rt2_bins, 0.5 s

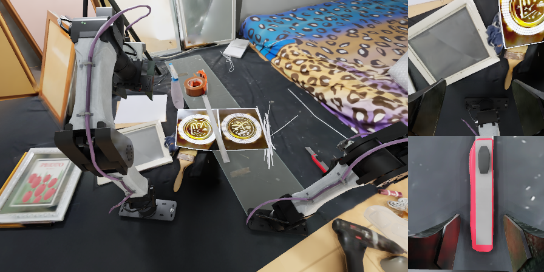R 212 -477 19, 62 33 -71, 45 -89 -2, 56. L 273 273 311, 47 -2 -88, -1 -100 2, 87. Camera -194 10 722, 61 6 -79, 10 -100 0

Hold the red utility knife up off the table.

0 128 128 128 128 127 129 215 128 128 128 128 128 128 0
